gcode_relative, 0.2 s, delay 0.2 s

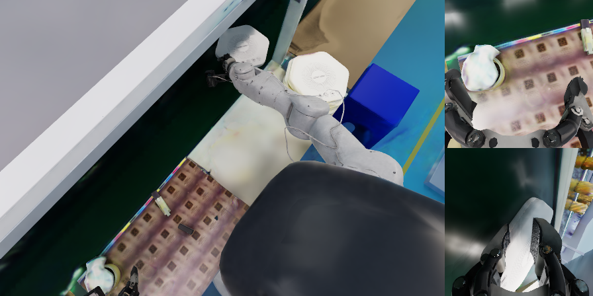R 647 -550 11, 74 -35 -58, 52 -25 82, 27. L 350 339 156, 77 -23 -59, -27 -96 2, 120. Camera 198 19 967, 19 -24 -95, -78 -63 0

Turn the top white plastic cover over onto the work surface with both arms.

T1 G91 G1 X-24.8 Y11.5 Z27.9 A0.0 B0.0 C0.0 S27.7
